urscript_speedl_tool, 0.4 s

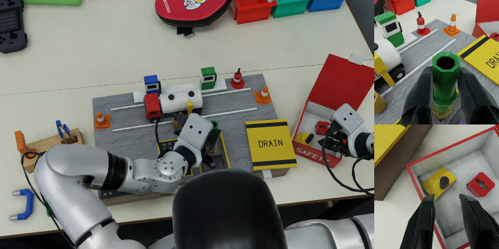R 331 766 370, -41 76 50, 76 -1 65, 26. L 54 687 354, 55 35 76, 81 -1 -58, 22. Camera 849, 0 88 47, 100 0 0

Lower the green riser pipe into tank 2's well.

speedl(in_tool([0.000, 0.000, 0.000, 0.00, 0.00, 0.00]), a=5) # right
rq_move(175) # right
speedl(in_tool([0.002, 0.001, -0.001, -0.01, 0.09, 0.02]), a=5) # left
rq_move(223) # left
